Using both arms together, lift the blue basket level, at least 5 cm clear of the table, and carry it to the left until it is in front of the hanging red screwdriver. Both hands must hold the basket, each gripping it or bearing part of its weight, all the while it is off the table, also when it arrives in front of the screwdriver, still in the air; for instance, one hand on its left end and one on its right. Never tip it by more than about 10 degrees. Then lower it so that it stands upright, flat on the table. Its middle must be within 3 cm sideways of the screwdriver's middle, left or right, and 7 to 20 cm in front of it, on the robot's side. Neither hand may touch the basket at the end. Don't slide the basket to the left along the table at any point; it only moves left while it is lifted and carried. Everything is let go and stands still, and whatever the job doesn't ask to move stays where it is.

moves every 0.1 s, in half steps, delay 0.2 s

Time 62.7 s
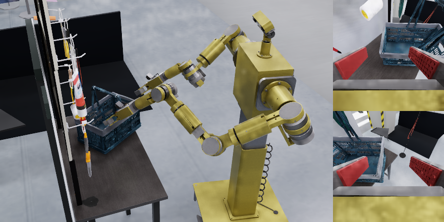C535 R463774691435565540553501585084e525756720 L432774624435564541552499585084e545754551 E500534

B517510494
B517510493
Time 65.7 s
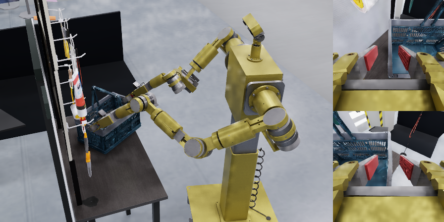C535 R446788693437565542556500583048e516766721 L411788628437564544556499583047e528755550 E500534

R495518508 L493516507e496490500
R495512506 L495512506e496486496
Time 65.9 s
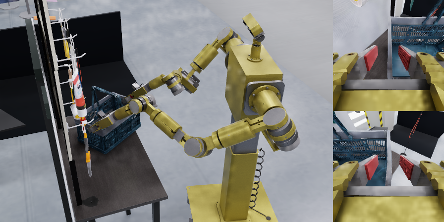C535 R445790694437565542556500583048e517768721 L410790629437564544556499583047e528755551 E500534

R496508502 L496510502
R498506502500502500460 L496504500500500500460
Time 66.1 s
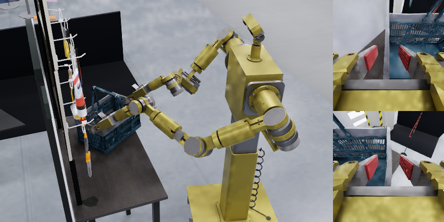C535 R444792695437565542556500583048e518769722 L410793630437564544556499583047e528754551 E500534

R500502502500500500460 L498500500500502500460
R502500500500500500462 L500500500500500500463
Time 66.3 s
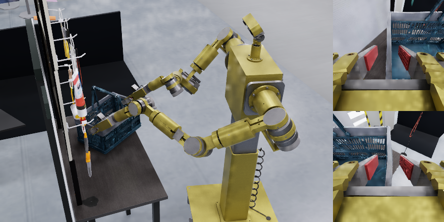C535 R444793695437565543556500583037e518770722 L409794630437565544556499583037e528754551 E500534

R500500500500500500483 L500500500500500500483
R500502500502498498492 L500500498500500500493
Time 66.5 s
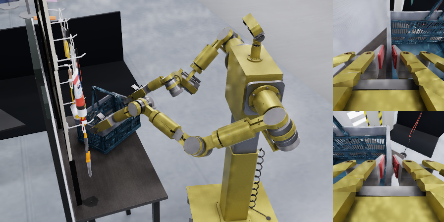C535 R444793695437565542556501583013e518770722 L410794631438565544557499582012e527754551 E500534

R500500500502500498492 L500500498500500500492
R500500500502500500492 L498500500500500500492
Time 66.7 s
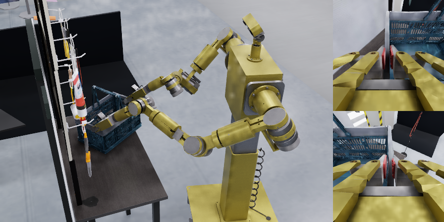C535 R444793695437565542556501583009e518770722 L410794631438565544557499582008e527754552 E500534

R500496500 L498494498
R500490502 L500490498
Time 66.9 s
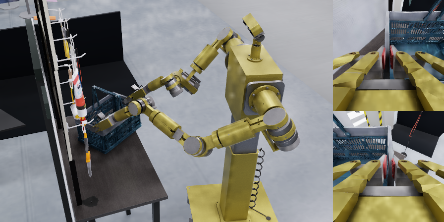C535 R444793695437565542557501582008e518769721 L410794631438565545558499582008e527753552 E500534

R506484503 L504482500
R512480505e505504492 L510476503
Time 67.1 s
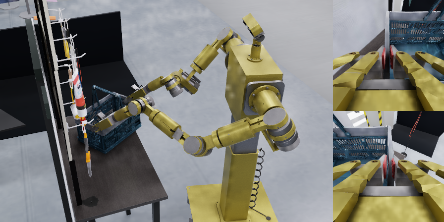C535 R444792695437565542557501582008e518769721 L410793631438565545558499582008e527753552 E500534

R512478505e505504492 L510478503
R519488506 L516486506
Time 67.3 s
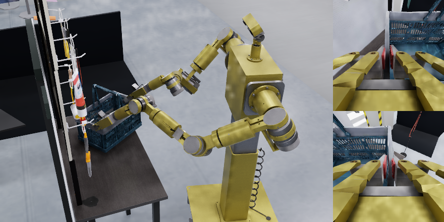C535 R445789695437564543556501583008e518769721 L411790632438565545557499582008e527753551 E500534

R523494508 L523492508
R523498508 L523496506
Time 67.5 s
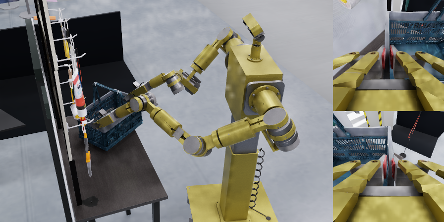C535 R447788696437565543557501582008e518770721 L413788633438565545557498582008e527753551 E500534

R523498508 L523496506
R525498511 L523498508
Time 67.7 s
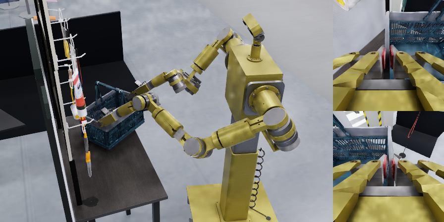C535 R449787697437565543557501582008e519770721 L415788633438565545557499582008e528754550 E500534

R525498509 L523498508
R523494508 L523492508
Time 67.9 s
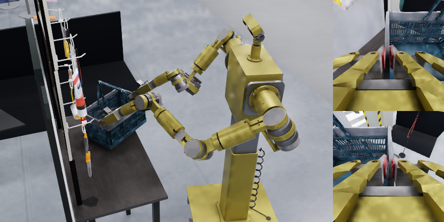C535 R452787698437565543557501582008e519771721 L418788634438565545557499582008e528756549 E500534

R521490508 L521488506
R519488506e509510493 L517488506
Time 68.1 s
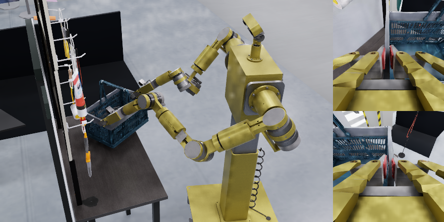C535 R454786699437565543557501582008e519772722 L420787635438565545557498582008e528757548 E500534

R512494503e509510491 L510492503
R512490503 L510488503
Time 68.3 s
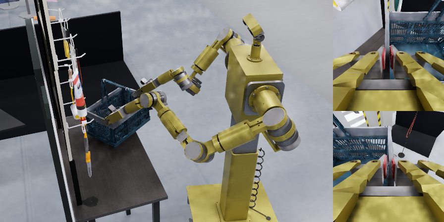C535 R456785700437565543557501582008e520773721 L423786636438565545557498582008e529758548 E500534

R514480505 L512480503
R514480505 L512476503
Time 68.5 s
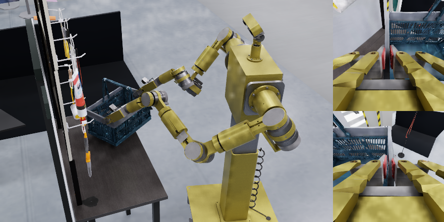C535 R458784700437565543557501582008e520773721 L424785637438565545557498582008e529757548 E500534

R512478505 L512476503e499500508
R512476503 L512476503e499500508
